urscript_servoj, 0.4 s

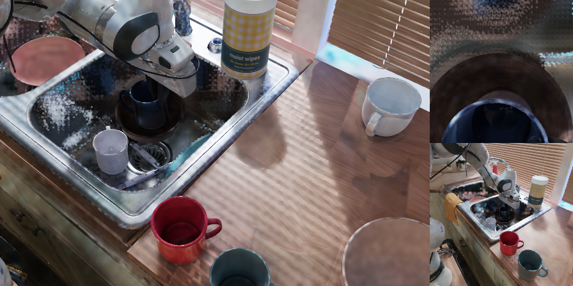R joints 38 35 -23 -110 22 141 48, 603 177 -73, 0 4 -100, -3 -100 -4, 7. Camera 75 -394 716, 50 38 -78, 61 -79 0
servoj([0.6614, 0.6048, -0.4059, -1.9116, 0.3812, 2.4685, 0.8322])
rq_move(234)

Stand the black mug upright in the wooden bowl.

servoj([0.6239, 0.6312, -0.3676, -1.9052, 0.4210, 2.4940, 0.7868])
rq_move(255)
